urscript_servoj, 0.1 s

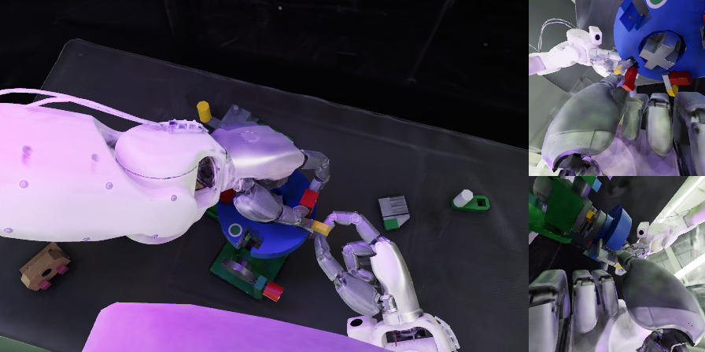R joints 23 -54 29 112 -68 -38 15, 373 -32 192, 26 97 1, -96 26 7, 5, tips -39 -86 193, -36 -98 193, -21 -75 99, -2 -79 92, 15 -87 82. L joints 137 -33 -56 119 -44 -19 -9, 397 -4 247, -9 -50 -86, 98 -20 1, 20, tips -44 82 195, -43 112 197, -20 75 102, 0 77 96, 19 83 84. Camera 187 3 796, 38 9 -92, 24 -97 0
servoj([0.3980, -0.9367, 0.5119, 1.9468, -1.1951, -0.6561, 0.2636]) # right
rq_move(240) # right
set_thumb([-0.039, -0.086, 0.193]) # right
set_index([-0.036, -0.098, 0.193]) # right
set_middle([-0.021, -0.075, 0.099]) # right
set_ring([-0.002, -0.079, 0.092]) # right
set_little([0.015, -0.087, 0.082]) # right
servoj([2.3967, -0.5764, -0.9691, 2.0782, -0.7663, -0.3352, -0.1604]) # left
rq_move(201) # left
set_thumb([-0.044, 0.082, 0.195]) # left
set_index([-0.043, 0.112, 0.197]) # left
set_middle([-0.020, 0.075, 0.102]) # left
set_ring([0.000, 0.077, 0.096]) # left
set_little([0.019, 0.083, 0.084]) # left

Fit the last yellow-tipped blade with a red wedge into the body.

servoj([0.3978, -0.9334, 0.5087, 1.9491, -1.2004, -0.6601, 0.2587]) # right
rq_move(255) # right
servoj([2.3906, -0.5808, -0.9765, 2.0922, -0.7785, -0.3646, -0.1699]) # left
rq_move(255) # left
set_ring([0.000, 0.077, 0.095]) # left
